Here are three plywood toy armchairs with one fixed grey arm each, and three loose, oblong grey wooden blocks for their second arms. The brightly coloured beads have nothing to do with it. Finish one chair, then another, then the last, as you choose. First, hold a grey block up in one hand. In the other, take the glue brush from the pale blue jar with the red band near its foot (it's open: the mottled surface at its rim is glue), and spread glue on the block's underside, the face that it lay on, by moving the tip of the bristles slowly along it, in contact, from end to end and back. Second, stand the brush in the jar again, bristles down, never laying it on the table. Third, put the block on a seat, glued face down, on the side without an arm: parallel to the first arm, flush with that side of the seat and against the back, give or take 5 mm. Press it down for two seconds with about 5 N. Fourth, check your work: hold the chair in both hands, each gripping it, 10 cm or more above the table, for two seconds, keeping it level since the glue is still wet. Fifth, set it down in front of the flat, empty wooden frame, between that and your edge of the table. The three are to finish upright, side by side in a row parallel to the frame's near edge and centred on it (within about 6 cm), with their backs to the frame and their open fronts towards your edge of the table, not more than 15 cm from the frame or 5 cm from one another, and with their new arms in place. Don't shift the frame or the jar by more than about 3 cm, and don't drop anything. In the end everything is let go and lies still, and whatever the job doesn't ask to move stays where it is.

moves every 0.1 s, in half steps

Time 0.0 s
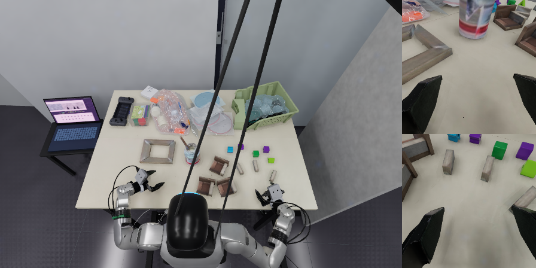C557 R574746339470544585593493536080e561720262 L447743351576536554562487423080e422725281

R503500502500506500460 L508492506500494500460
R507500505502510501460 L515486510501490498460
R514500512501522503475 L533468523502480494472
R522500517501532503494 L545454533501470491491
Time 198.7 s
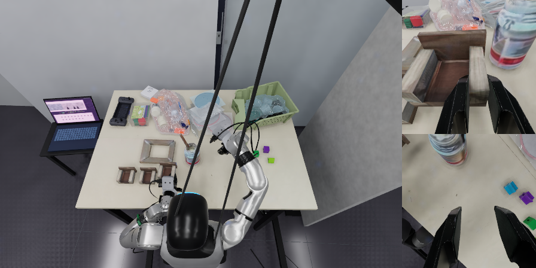C557 R523705367469591529568500573039e546669316 L465736352505531595600500495017e426729282

L499520497
L499536497
L499550497
L501558498
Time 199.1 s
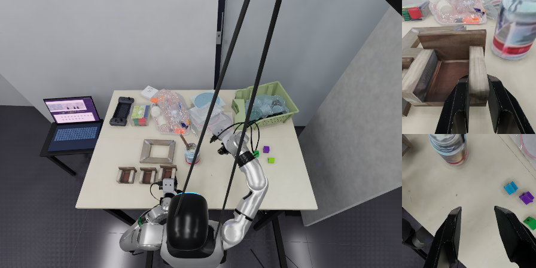C557 R523705367469591529568500573039e546669316 L464744351504532595600500495017e427730279

L501556498
L503546499
L501536498
L503522499
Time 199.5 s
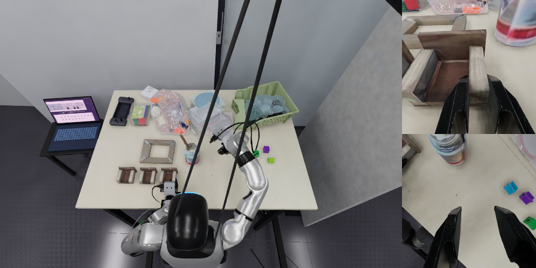C557 R523705367469591529568500573039e546669316 L464751351504532595600500496017e429731277

L504514498
L504506498500502500514
L504504498500502500514
L502504497500502500508
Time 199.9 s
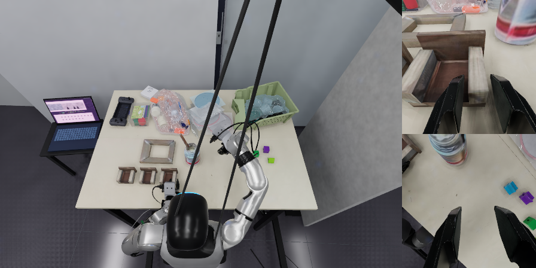C557 R523705367469591529568500573039e546669316 L464753351504531595600500495029e429731276

L502504497
L502502497
L503504495
L502492489
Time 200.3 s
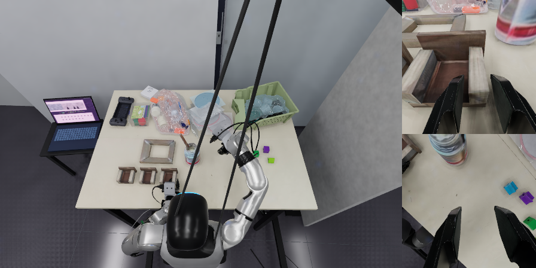C557 R523705367469591529568500573039e546669316 L464753351505531595600500495029e429731276

L501482484
L494454477497500501530
L488434472497500501530
L481422475498500499517
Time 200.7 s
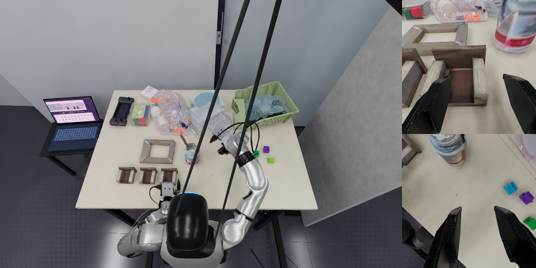C557 R523705367469591529568500573039e546669316 L463745349505530595600501495057e426729275

L475420480
L477438487
L481456492
L489480495
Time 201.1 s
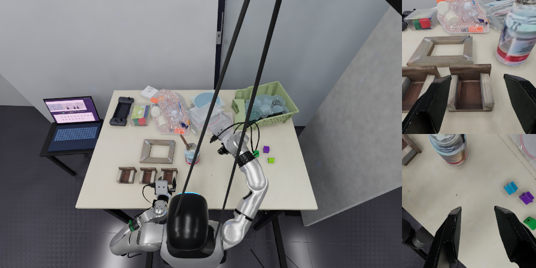C557 R523705367469591529568500573039e546669316 L459733347505530595600500495059e420723276

L493494495
L498502496
L499504497
L499504497
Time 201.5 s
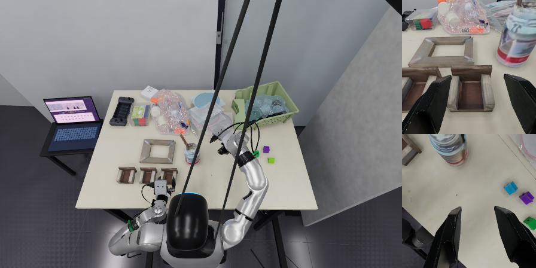C557 R523705367469591529568500573039e546669316 L458732346505530595600500495059e420722276

L499504497
L499504497
L499504497
L499504497
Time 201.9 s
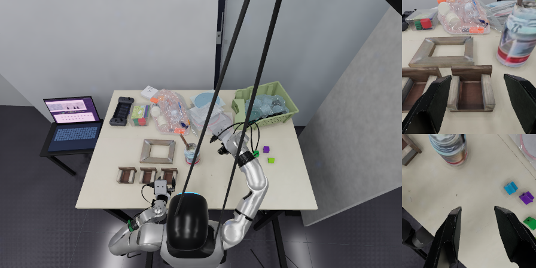C557 R523705367469591529568500573039e546669316 L458732346505530595600500495059e420722276

L499504497
L499504497
L499504497
hold
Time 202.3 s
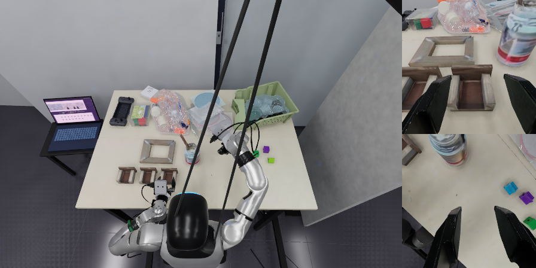C557 R523705367469591529568500573039e546669316 L458733346505530595600500495059e420722276

hold
hold
hold
hold
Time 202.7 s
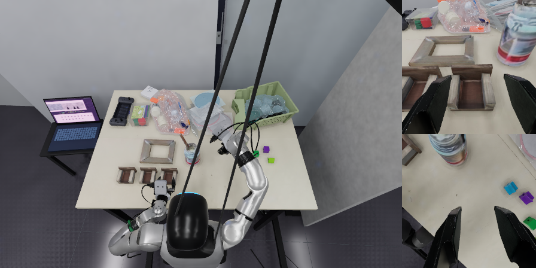C557 R523705367469591529568500573039e546669316 L458733346505531595600500495059e420722276

done
